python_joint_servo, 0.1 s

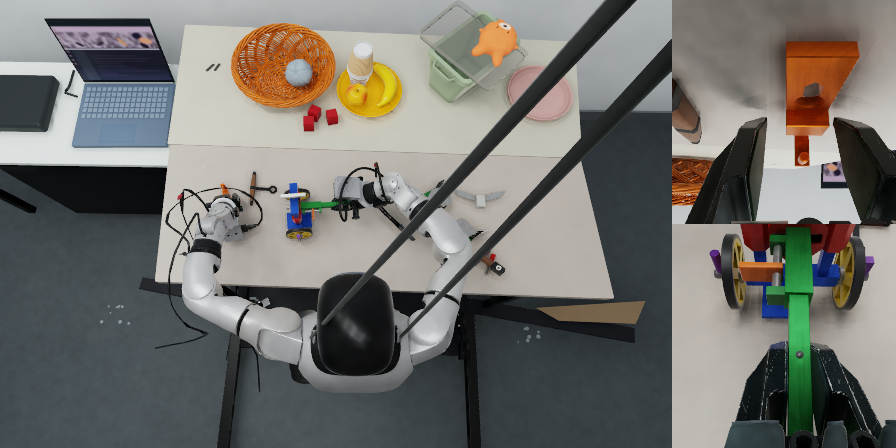R joints -85 -37 81 32 59 5 53, 326 40 80, -4 76 -65, 100 7 2, 11. L joints -56 75 -56 24 79 -33 -18, 364 324 17, 62 16 -77, -27 96 -1, 38. Camera -37 39 1046, 31 0 -95, 1 -100 1
right.servo_j([-1.489, -0.639, 1.411, 0.560, 1.026, 0.085, 0.929])
right.gripper.move(0.011)
left.servo_j([-0.974, 1.308, -0.979, 0.415, 1.373, -0.570, -0.322])
left.gripper.move(0.038)

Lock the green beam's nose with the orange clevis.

right.gripper.move(0.000)
left.servo_j([-0.985, 1.278, -0.991, 0.467, 1.404, -0.567, -0.297])
left.gripper.move(0.000)
